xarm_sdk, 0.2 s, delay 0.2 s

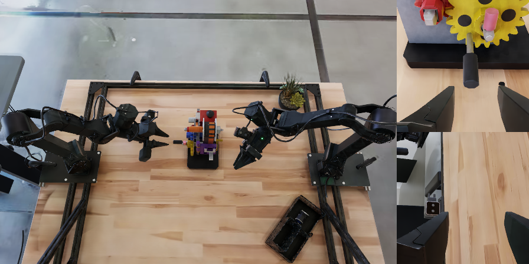R -18 -112 121, -66 63 -41, 50 -5 -87, 39. L 94 144 73, -1 -87 -50, -100 1 0, 29. Camera -300 14 1030, 41 1 -91, 1 -100 0
right.set_servo_cartesian([-18.3, -112.3, 121.2, -115.6, -16.2, 53.6])
right.set_gripper_position(413)
left.set_servo_cartesian([93.9, 143.7, 72.5, 179.7, -60.0, -90.1])
left.set_gripper_position(310)

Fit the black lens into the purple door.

right.set_servo_cartesian([-110.9, -152.3, 124.2, -131.8, -19.1, 74.3])
right.set_gripper_position(430)
left.set_servo_cartesian([94.1, 143.6, 72.4, 179.8, -60.0, -90.1])
left.set_gripper_position(317)
